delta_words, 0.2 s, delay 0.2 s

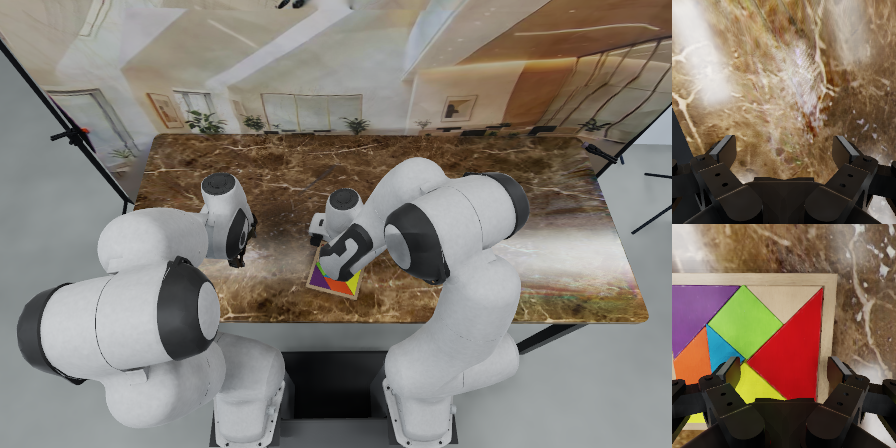R 29 1115 500, 0 100 0, 25 0 97, 77. L -237 1020 478, 0 100 0, 26 0 97, 85. Camera 1144, 1 88 48, 100 -1 0

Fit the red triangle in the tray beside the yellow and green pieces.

R up 52 near 1 tipaway 0 open 8 L right 0 tipaway 0 close 1
